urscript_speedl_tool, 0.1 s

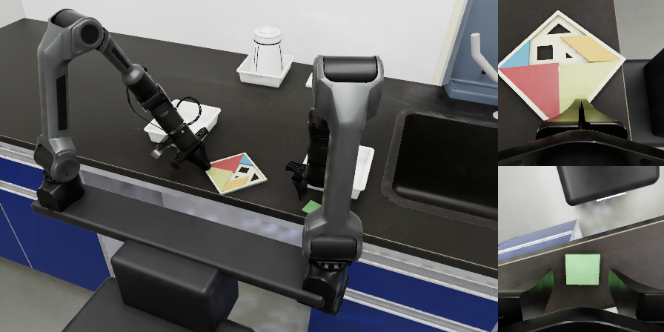R 159 699 749, 1 100 0, -79 0 61, 64. L -115 700 884, 54 82 -19, -39 4 -92, 0. Camera 730, 0 62 78, 100 0 0

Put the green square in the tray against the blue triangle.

speedl(in_tool([-0.005, 0.001, -0.001, -0.02, 0.00, -0.01]), a=5) # right
rq_move(63) # right
speedl(in_tool([0.000, 0.000, 0.000, 0.00, 0.00, 0.00]), a=5) # left
rq_move(255) # left
